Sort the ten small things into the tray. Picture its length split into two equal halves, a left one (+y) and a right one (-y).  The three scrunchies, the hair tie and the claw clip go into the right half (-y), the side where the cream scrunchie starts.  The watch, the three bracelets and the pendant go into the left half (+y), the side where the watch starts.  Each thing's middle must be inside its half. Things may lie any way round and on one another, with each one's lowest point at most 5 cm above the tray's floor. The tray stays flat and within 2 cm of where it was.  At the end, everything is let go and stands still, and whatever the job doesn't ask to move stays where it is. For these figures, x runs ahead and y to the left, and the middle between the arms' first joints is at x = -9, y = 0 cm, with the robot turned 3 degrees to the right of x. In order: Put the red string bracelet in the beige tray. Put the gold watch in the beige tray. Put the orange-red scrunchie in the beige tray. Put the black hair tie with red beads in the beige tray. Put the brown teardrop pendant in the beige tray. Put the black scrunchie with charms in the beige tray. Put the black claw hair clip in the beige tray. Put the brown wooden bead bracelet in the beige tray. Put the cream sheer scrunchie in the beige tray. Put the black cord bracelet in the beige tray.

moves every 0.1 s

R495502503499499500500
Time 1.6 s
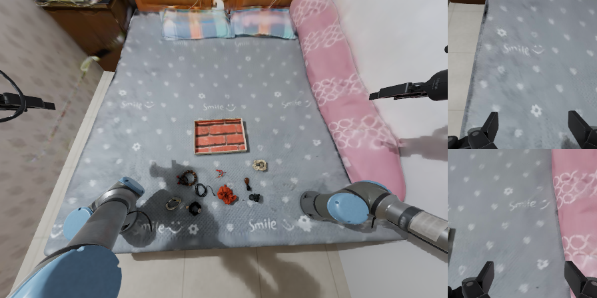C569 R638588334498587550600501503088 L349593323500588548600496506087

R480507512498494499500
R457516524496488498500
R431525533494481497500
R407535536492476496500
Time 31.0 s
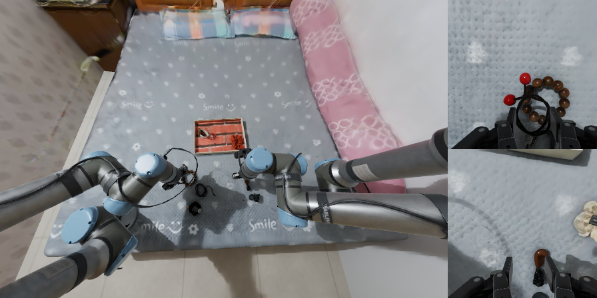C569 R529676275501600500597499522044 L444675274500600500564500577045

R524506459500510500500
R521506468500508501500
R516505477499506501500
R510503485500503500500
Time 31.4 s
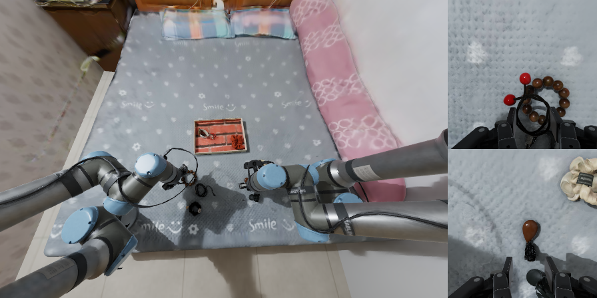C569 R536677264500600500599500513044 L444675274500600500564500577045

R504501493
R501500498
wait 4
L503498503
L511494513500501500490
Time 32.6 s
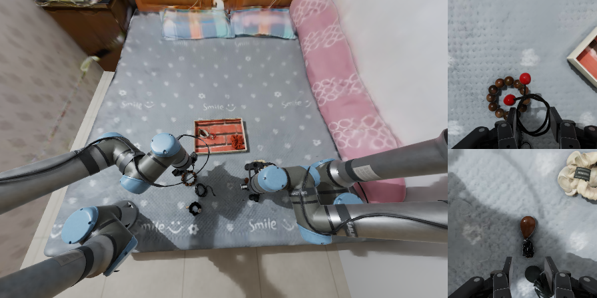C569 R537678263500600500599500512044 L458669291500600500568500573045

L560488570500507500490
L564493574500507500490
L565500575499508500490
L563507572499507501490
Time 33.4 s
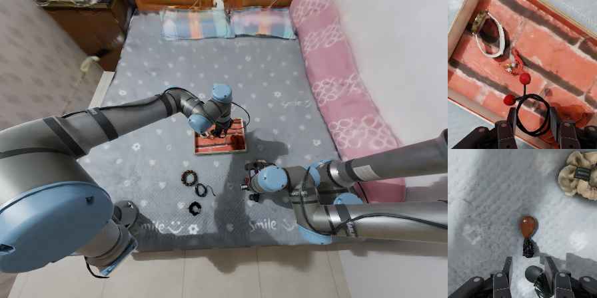C569 R537678263500600500599500512044 L501672340500600500579500561045

L529517529500504501490
L517512518
L508507507
L502503501
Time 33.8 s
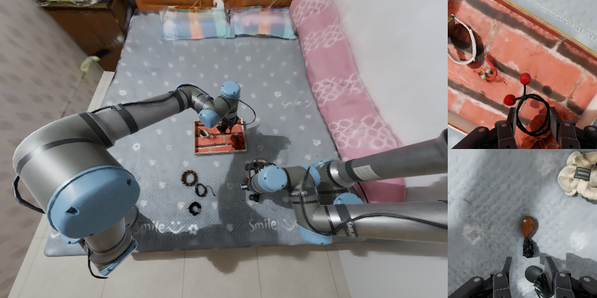C569 R537678263500600500599500512044 L507675346500600500581500558045

L500502499
L500502499
L500502499
L500502499
L500502499
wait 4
R501506499 L500506501
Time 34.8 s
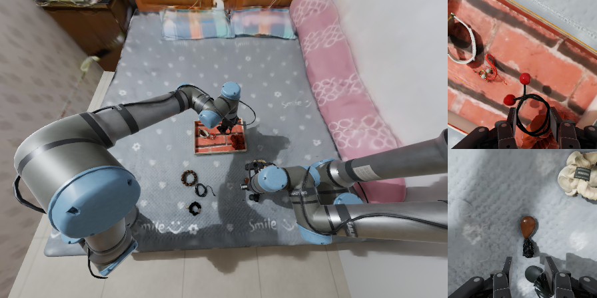C569 R537678263500600500599500512044 L507676346500600500581500558045

R501512499500499500500 L500512501
R502517499 L500516502
R503517499500498500500 L500516502
R503517499 L500516501
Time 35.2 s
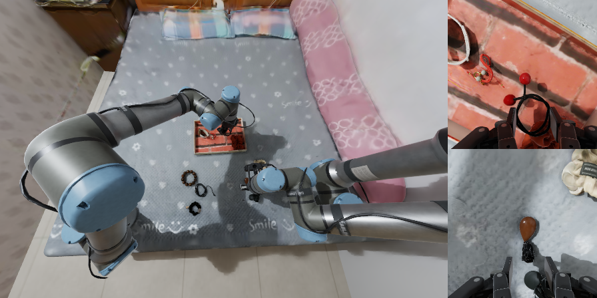C569 R537683263500600500599500514044 L507681347500600500581500558045

R502517499 L500516501
R501517499 L499512500
R501517500 L500508501
R500516500 L499505500
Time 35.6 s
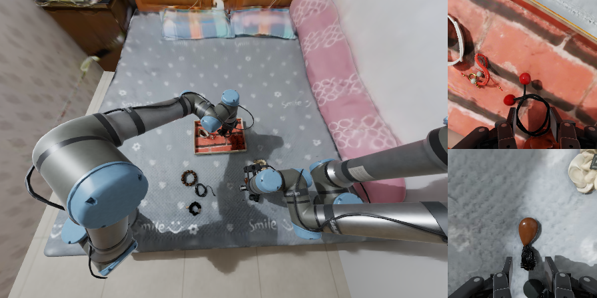C569 R537689263500600500599500514044 L507685346499600500581500558045

R500515500 L500504501
R501510500 L500504501
R502505500 L500504501
R501500500500500500460 L500505501
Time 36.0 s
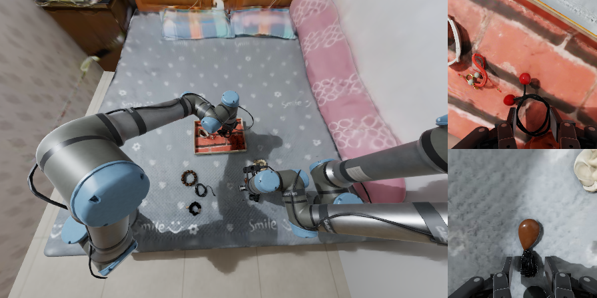C569 R537692263500600500599500514044 L507687347500600500581500558045

R501500500500500500460 L499505500
R501500500500500500460 L499505500
R500500500500500500473 L499504500
R500495500500500500480 L500502501500500500514
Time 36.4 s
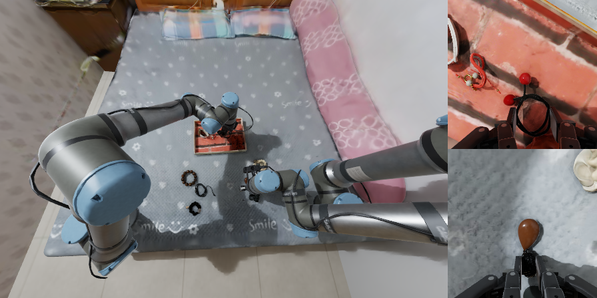C569 R537692263500600500599500514021 L507688346499600500581500558045

R500490500500500500480 L500501501500500500514
R500485500500500500480 L500500501500500500514
R500486500 L500499501500500499511
R500490500
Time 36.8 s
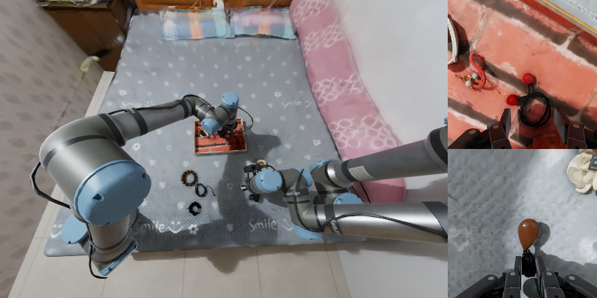C569 R537687263500600500599500514021 L507689346500600500581500558058

R500491500 L500494501
R500489500 L500488501
R500486500 L500484501
R500485500 L501483501
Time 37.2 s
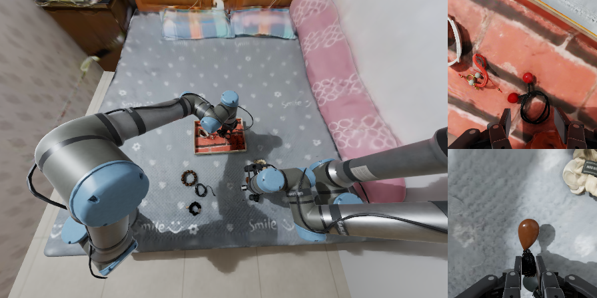C569 R537683263500600500599499514021 L507686346500600500581500558058

R500485500 L501483501500500500477
R500485500 L500483501500500500477
R500486500 L500483500500500500478
R500486500 L500483500500500500492
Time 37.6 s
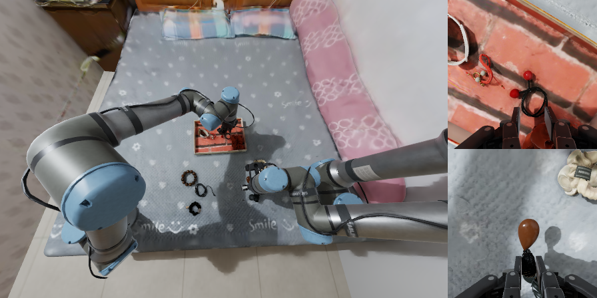C569 R537678263500600500599499514021 L507681346499600499581501558035

R499491500 L501488501
R500496500 L501493501
L500497501
L500497500
L500497500
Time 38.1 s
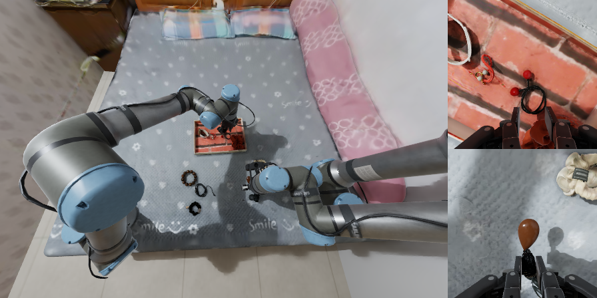C569 R537676263500600500599500514021 L507679347500600499581501558036

L500498500
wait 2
L500499495
L501496482500499500500
L501491463501497500500
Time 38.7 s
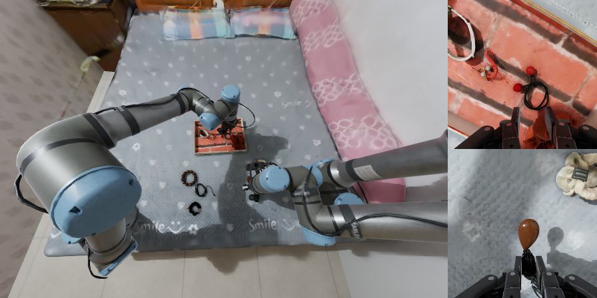C569 R537676263500600500599500514021 L507678343499600499581501559036

L500487443501496500500
L496485426501495500500
L491485411500494500500
L483486400500493499500
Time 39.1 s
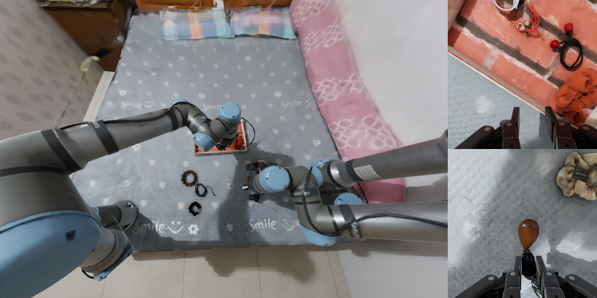C569 R537676263500600500599500514021 L505673315499600500577500564036

L474489393500493499500
L465492390500492499500
L457496391500492500500
L450502394500492500500
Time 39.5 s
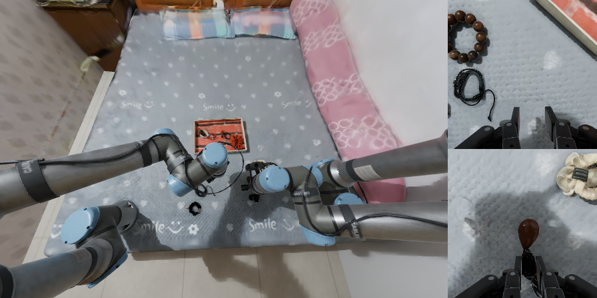C569 R537676263500600500599500514021 L491671275500600500570500572036

L444507401500493500500
L441511410500493500500
L441513422500493500500
L446515435500494499500
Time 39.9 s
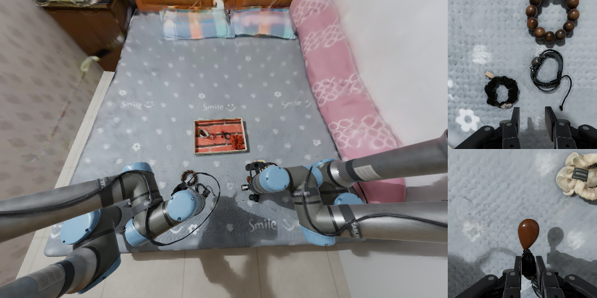C569 R537676263500600500599500514021 L470675243499600500563500578036

L453514449500495499500
L464512463500496499500
L477507477
L491504490
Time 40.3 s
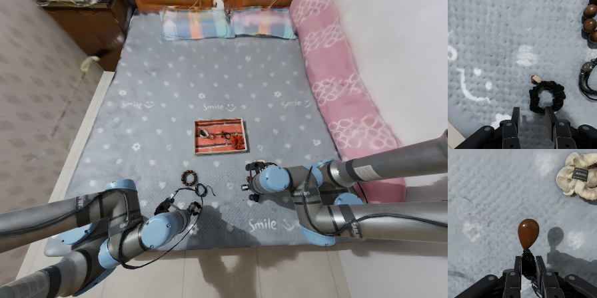C569 R537676263500600500599500514021 L458678230500600500560500580036

L498501498
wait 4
R494498502
R480494510500502500490
R460489523500504500490
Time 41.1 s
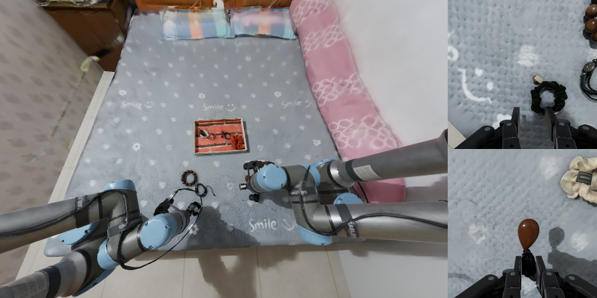C569 R533675265500600500599500513021 L457678230500600500560500580036

R443487538500506500490
R431488554500507500490
R426492568500508500490
R427498581499509500490
